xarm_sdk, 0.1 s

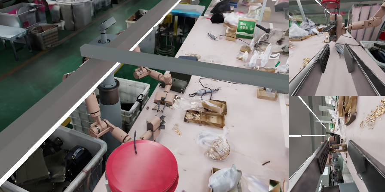R 517 -173 124, 20 97 -10, 7 -12 -99, 38. L 467 -72 120, 9 -99 -12, -100 -9 -1, 31. Camera 872 -1534 1286, -28 78 -56, 94 34 0
right.set_servo_cartesian([517.1, -172.6, 124.5, -95.9, -5.1, -11.3])
right.set_gripper_position(396)
left.set_servo_cartesian([467.4, -71.7, 120.1, -175.7, -82.8, -89.4])
left.set_gripper_position(316)

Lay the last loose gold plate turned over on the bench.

right.set_servo_cartesian([509.6, -164.0, 131.0, -92.1, -1.8, -13.3])
right.set_gripper_position(322)
left.set_servo_cartesian([471.8, -83.4, 128.8, -185.9, -87.3, -79.2])
left.set_gripper_position(307)
